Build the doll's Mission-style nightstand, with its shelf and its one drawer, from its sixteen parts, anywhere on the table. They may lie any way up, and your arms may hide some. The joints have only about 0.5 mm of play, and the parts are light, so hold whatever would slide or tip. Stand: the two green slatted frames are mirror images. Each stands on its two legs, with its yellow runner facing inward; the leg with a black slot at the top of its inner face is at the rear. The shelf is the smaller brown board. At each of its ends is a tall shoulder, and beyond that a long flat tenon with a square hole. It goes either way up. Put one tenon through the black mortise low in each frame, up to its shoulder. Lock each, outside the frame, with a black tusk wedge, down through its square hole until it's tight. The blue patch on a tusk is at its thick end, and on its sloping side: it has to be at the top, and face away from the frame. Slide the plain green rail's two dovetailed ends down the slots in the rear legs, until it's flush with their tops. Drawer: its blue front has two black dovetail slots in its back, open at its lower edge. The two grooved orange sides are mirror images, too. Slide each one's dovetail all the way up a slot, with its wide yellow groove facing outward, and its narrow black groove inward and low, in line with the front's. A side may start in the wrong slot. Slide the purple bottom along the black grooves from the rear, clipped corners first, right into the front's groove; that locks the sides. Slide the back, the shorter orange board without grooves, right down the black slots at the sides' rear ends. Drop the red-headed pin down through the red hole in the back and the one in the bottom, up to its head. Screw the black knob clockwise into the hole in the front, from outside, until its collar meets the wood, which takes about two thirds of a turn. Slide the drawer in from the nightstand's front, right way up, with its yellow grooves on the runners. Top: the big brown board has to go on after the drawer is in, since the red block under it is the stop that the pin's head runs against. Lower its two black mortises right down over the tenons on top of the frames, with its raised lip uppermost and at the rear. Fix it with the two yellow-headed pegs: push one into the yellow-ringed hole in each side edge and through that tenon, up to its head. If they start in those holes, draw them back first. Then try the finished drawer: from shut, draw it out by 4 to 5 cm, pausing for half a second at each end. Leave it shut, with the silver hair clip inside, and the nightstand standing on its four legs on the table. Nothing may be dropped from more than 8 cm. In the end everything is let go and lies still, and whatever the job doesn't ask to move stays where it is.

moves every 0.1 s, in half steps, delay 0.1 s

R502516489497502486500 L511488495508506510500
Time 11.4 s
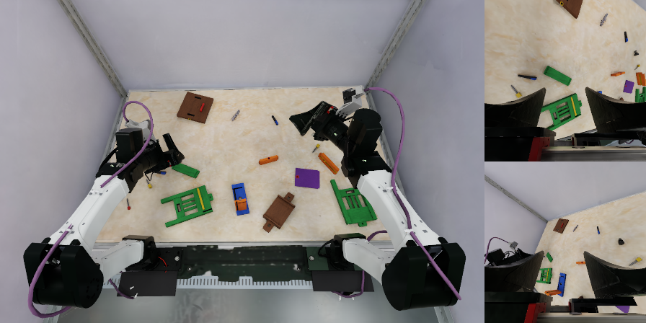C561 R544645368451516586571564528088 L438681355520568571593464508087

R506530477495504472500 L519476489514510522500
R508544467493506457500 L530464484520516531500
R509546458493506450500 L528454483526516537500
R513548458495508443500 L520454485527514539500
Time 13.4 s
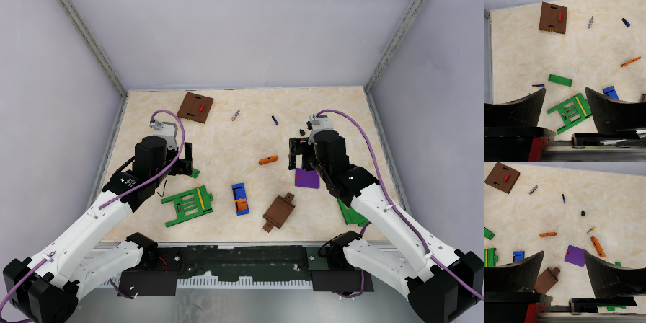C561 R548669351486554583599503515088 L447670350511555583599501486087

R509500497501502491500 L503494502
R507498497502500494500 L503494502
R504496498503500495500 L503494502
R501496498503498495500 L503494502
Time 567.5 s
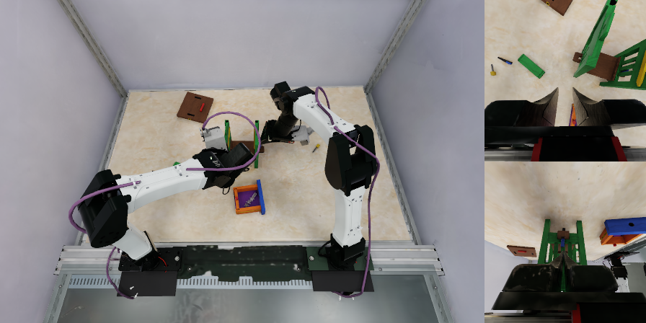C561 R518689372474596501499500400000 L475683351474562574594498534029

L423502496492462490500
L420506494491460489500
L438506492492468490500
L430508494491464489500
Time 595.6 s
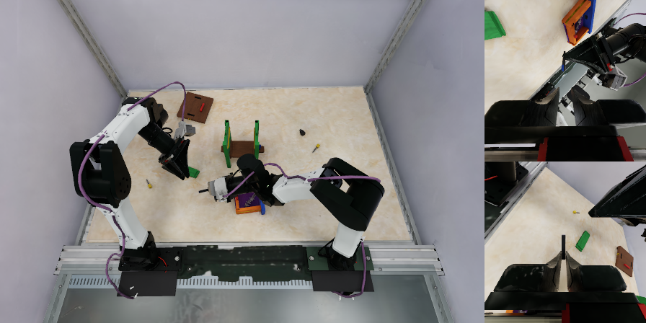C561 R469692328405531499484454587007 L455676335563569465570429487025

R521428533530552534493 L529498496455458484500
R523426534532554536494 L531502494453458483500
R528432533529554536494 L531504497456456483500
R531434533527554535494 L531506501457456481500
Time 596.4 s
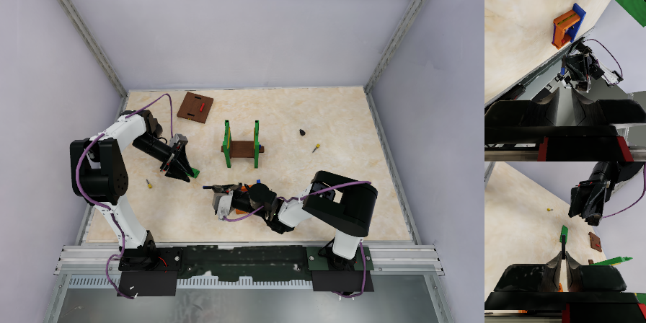C561 R473686329409509540526438574007 L459677333582549470558429540025

R527466525512526518493 L532500510467458485500
R524470521508518513494 L525496509477468487500
R520476516508514510493 L525490509486472488500
R519484511506510506494 L525490509491476489500
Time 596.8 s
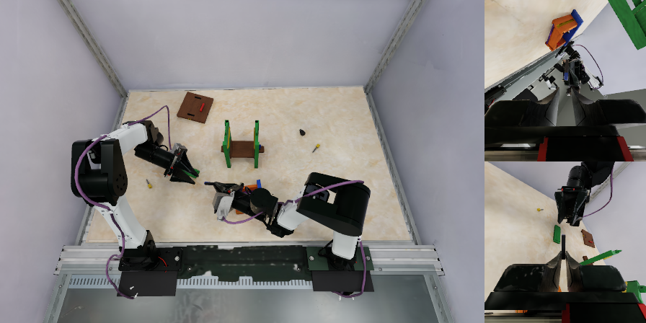C561 R474684331411503546534437570007 L462679333587544475549434557025

R518484509506510506493 L527492503489478488500
R514488507505508503494 L522492503493484488500
R508486506505506503494 L517490504495488489500
R505490503 L513488502499492490500
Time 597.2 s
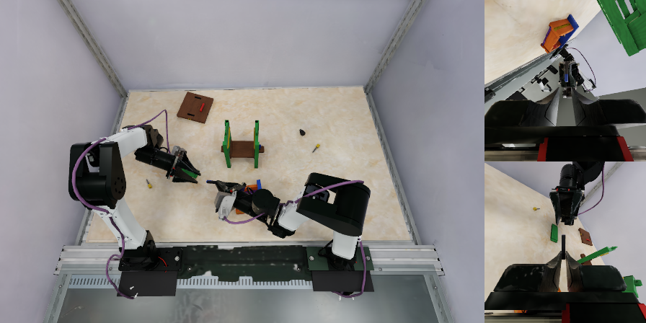C561 R476683332413501550538437568007 L464679335589541481543437564025

R502492501 L513488499501494491500
R498496499 L511488498501496491500
L511488495500496493500
L511488495500496493500
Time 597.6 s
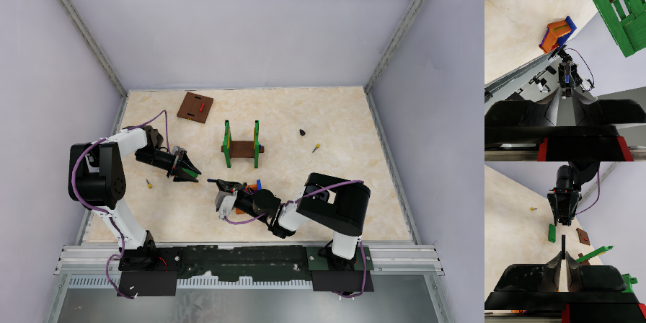C561 R477682332414500551539436566007 L464679335590540482541436565025

L508492496
L506496499
hold
hold
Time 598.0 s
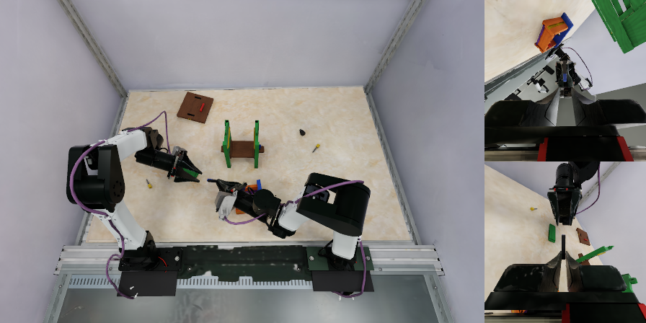C561 R477682332414500551539436566007 L465677335591537484538435565025

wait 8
L509508497
L518510495499498502500
L526514493
L526510498
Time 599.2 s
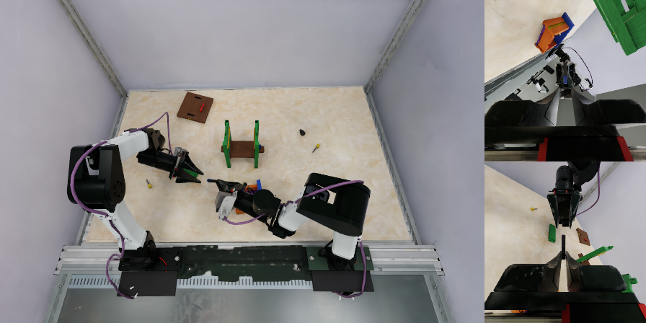C561 R477682332414500551539436566007 L467679333591538483539436566025

L521502504504494501500
L513496509507494500500
L512496508506494499500
L514496507506496499500
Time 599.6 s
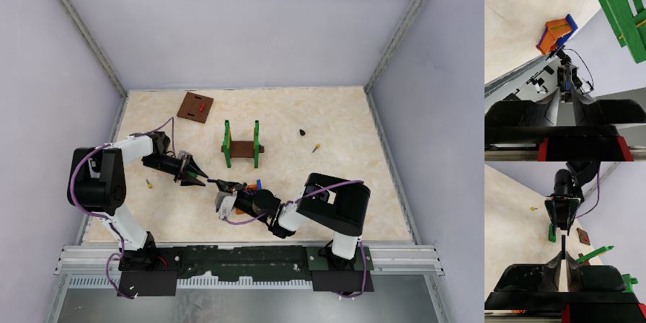C561 R477683332414500551539436566007 L470681332591539483540437567025

L517498504
R500496500 L518496502504496498500
L511494505504496498500
L506490506504496498500
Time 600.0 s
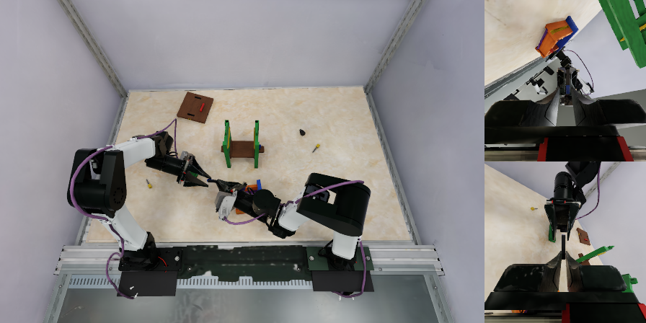C561 R477682332414500551539436566007 L472682332590540483540438568025

L502488508507496497500
L501488506507498497500
L501490506507498497500
L501490503505498496500
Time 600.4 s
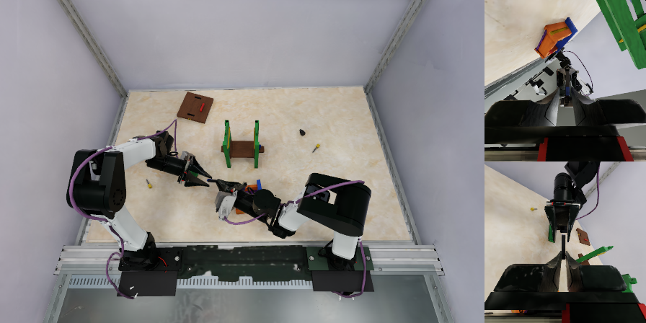C561 R477682332414500551539436566007 L472682333590540484539438568025

L501490503
L501492503
L499496502
hold
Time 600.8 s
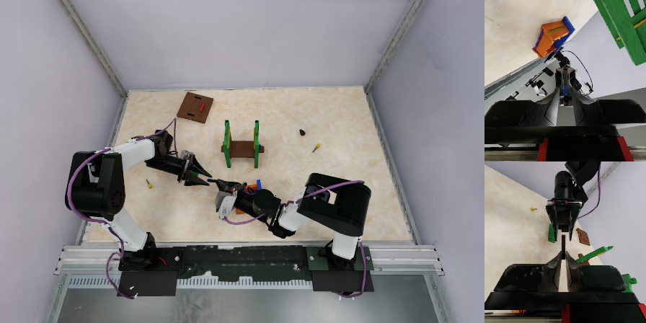C561 R477682332414500551539436566007 L473681333591539486538436567025

hold
hold
L500502500499500502475
L500502500499500502475
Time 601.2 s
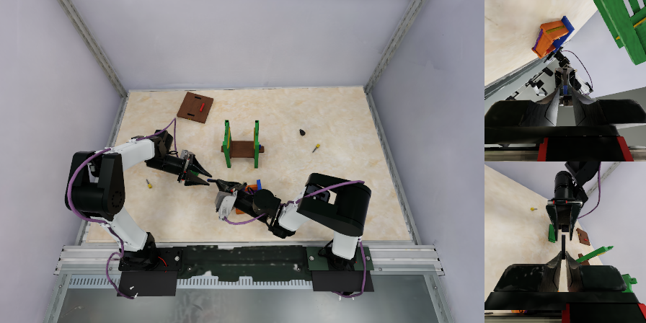C561 R477682332414500551539436566007 L473681333591539486538436567021

L500502500499500502484
L500502500499500502494
L500502500499500502494
L500502500499500502494
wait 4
R500500500500500500516
R500500500500500500516
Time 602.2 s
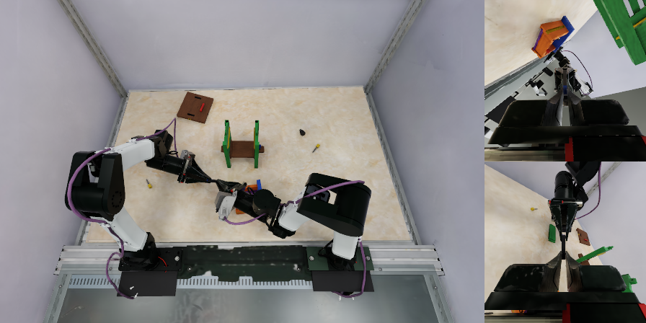C561 R477682332414500550539436566007 L473681333591539486538436567007

R500500500500500500514
hold
hold
hold
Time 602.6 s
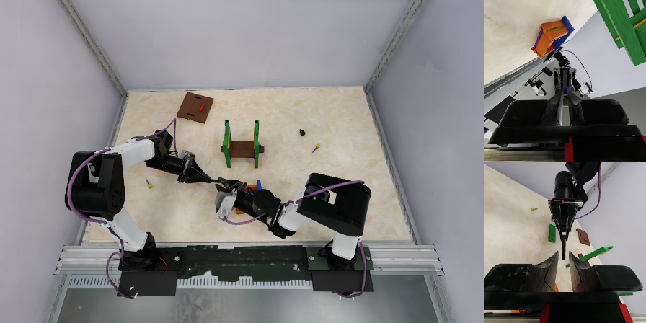C561 R477682332414500550539436566022 L473681333591539486537436568007

hold
R516500491
R527500485
R538502480
R534504482
R530504484
R526502486
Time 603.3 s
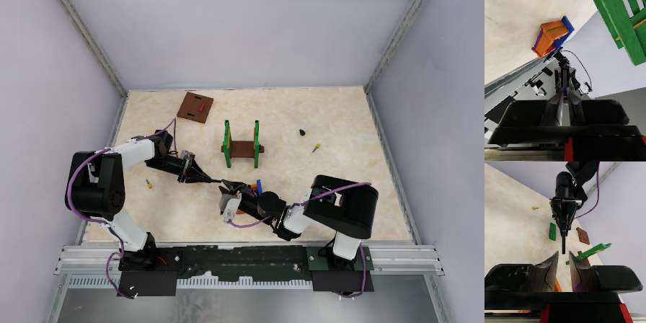C561 R480682330413500550538436567022 L473681333591539486537437568007

R529504486
R529504486
R528502487
R528504487
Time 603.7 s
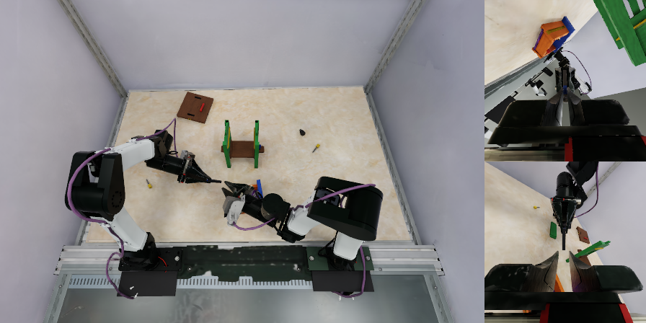C561 R483682328413500550538436567022 L473681333591539486538437568007

R527502489
R522502493
R518502495
R514504497
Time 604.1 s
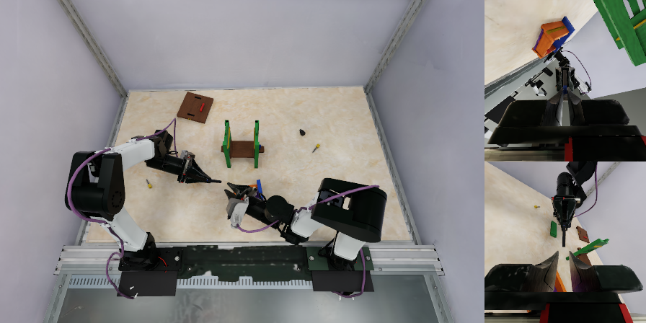C561 R485681327413500550538436567022 L473681333591539486538437568007

R514506497
R514506497
R514506497
R511506498
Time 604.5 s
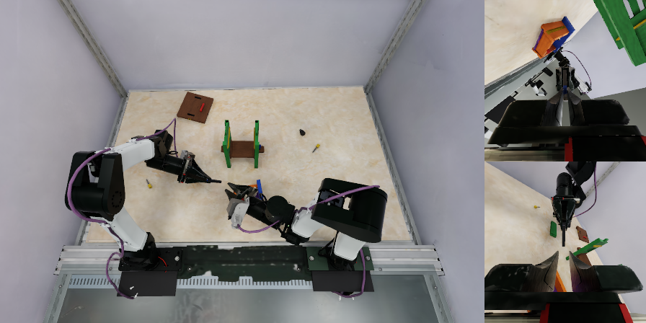C561 R486682326413500550538436567022 L473681333591539486538437568007

R506500499
hold
hold
hold
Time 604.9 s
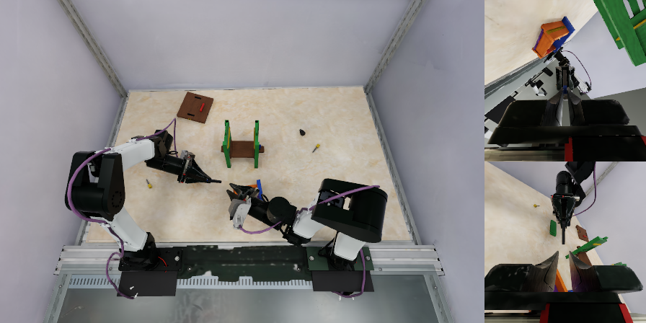C561 R486682326414500550539436566022 L473681333591539486538437568007

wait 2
R497504501492510504500 L476486508
R494508501486518510500 L452472514
R493510503481528514500 L438460531497494505494
R494512508476534518500 L433460542489488509494
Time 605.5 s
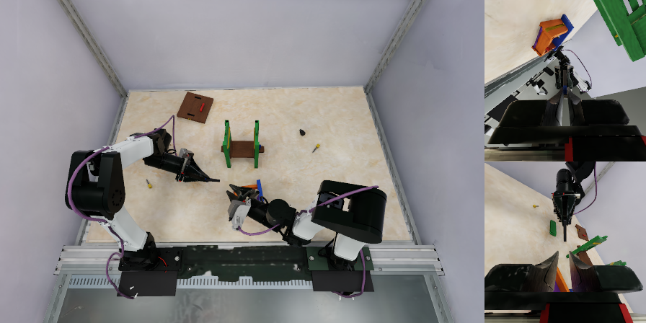C561 R486682325415499553542438566022 L470678334591539486538435566007

R493514517474538517500 L456470548478482519494
R494512520473540518500 L479482553469478525494
R494512520473542518500 L495494562461472529494
R495522518472542517500 L503502572457466532494
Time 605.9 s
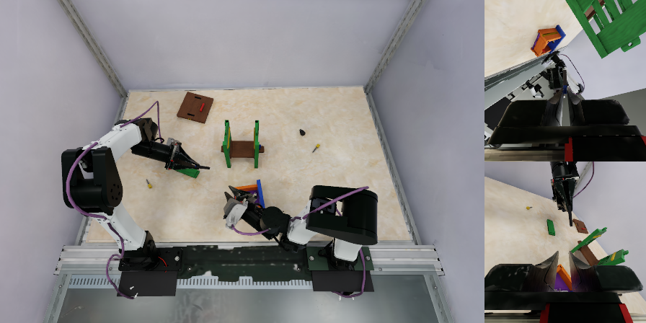C561 R485681325426497567559449563022 L463673344588547492537442573007

R496530517472540513500 L510508579456462533494
R497536515472540510500 L515514585459460533494
R498538513472540510500 L518518589461458534494
R497538512472540510500 L519520590461456534494
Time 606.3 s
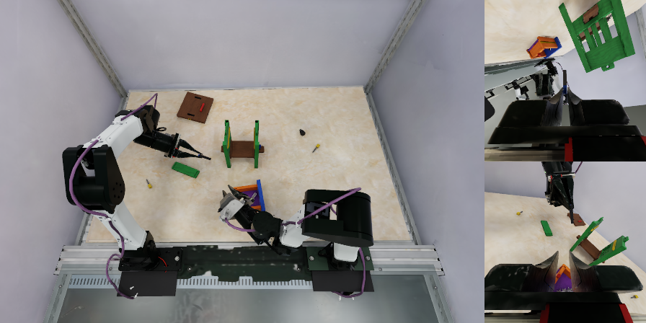C561 R484681326439498579574463556022 L466673354581558495533462586007

R496540509471540507500 L521524591462456535494
R499542509472540505500 L522526589462456535494
R499544509472540505500 L521528587465456534494
R500544507472538505500 L522530582466456533494
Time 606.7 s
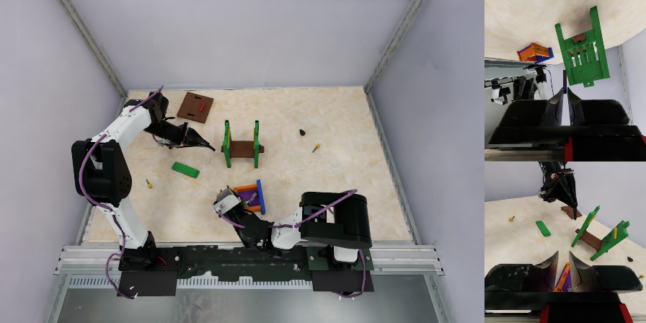C561 R483681326452502587584474547022 L470674363573569496525479595007

R501546506473538504500 L518530570468460529494
R502546504474538502500 L515530561472464527494
R502546504476536500500 L518538541476470522494
R505544503478532500500 L519542525479476517494
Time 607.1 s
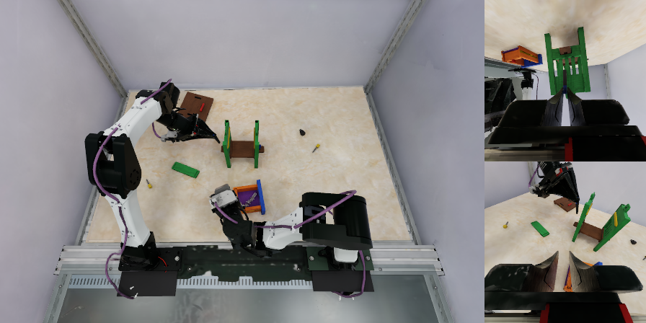C561 R482682327466508594593487535022 L474677373564577498513492599007

R508544503482526495500 L514538514485482512494
R511542502486520493500 L513536513490486508494
R510538499489518491500 L509534511494488506494
R509532501491514492500 L508536510497490505494
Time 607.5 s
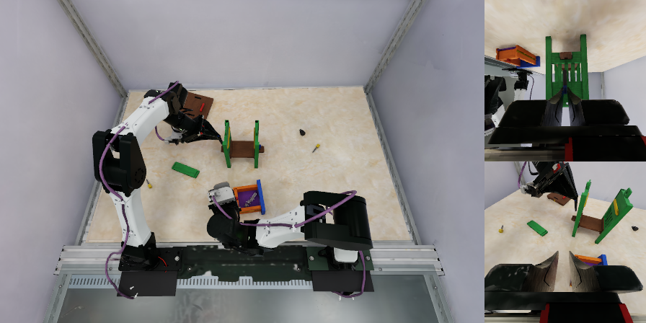C561 R482685327476515596597494525022 L477681374560580496507499600007

R507528500492514490500 L508540506497492505494
R506526502494512491500 L507540504496492502494
R508524503495510489500 L503532507498492503494
R508526503494514491500 L500526507498492503494
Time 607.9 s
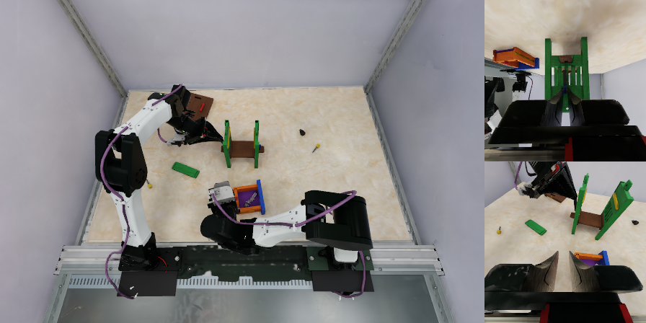C561 R481685327480518596598497521022 L479684373559580496507500600007

R506526502491518492500 L499520509498494503494
R505524503489522495500 L499518509498494503494
R508528503490524493500 L497518508496494502494
R518534502489524491500 L497518508496494502494
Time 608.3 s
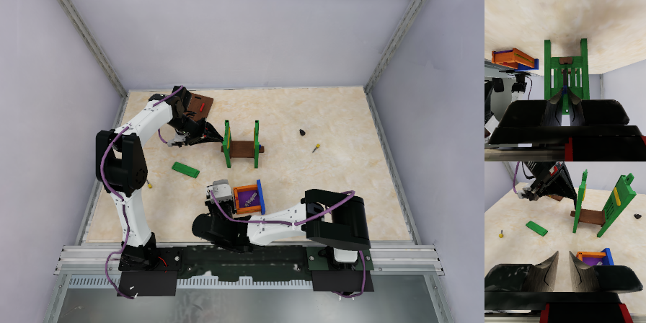C561 R479685327485522596599503515022 L479684373559581497506499600007

R524536504489524488500 L498518506497494501494
R527534503489524488500 L498516503
R527530506489524491500 L497510501
R529528507493520488500 L499504502
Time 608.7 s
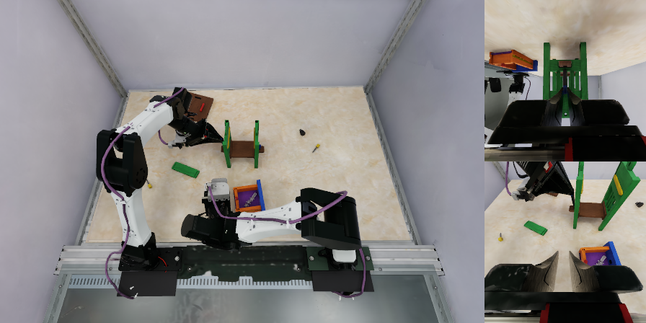C561 R478686327492528596600507506022 L479686374559581497504501600007

R533526508497516483500
R533524508499510483500
R528518509501508484500
R522516510501506484500
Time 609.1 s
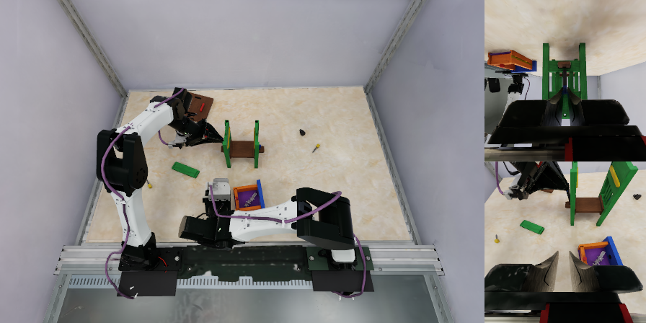C561 R479688326496530595600508502022 L479686374559581498504500600007

R522514510501506484500
R518512509503506485500
R514506507503504488500
R511500505504504491500
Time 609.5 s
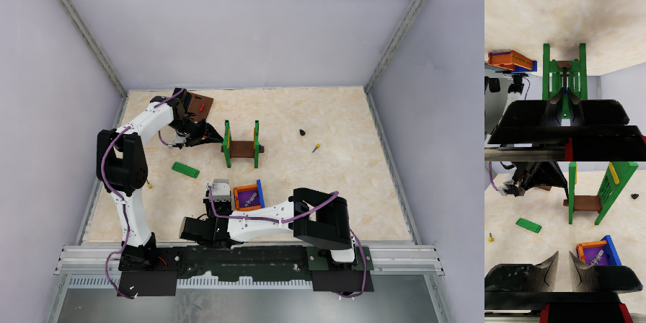C561 R481690327498531595600503501022 L479687374559581498504501600007

R508496506503502495500
R503496502
hold
hold
